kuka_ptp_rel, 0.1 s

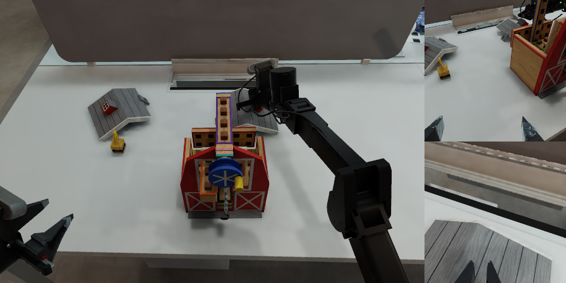R joints 15 159 146 -13 -7 -3, 704 -89 83, 82 35 -46, 38 -92 -2, 11. L joints 34 39 33 -28 57 31, 245 297 216, 84 -45 -31, -47 -88 0, 60. Camera -1 -1 701, 64 4 -77, 2 -100 -3

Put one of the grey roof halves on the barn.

R: PTP_REL {A1 -0.02, A2 0.17, A3 0.50, A4 -0.41, A5 0.03, A6 0.03}
R: GRIP(9.4)
L: GRIP(60.3)
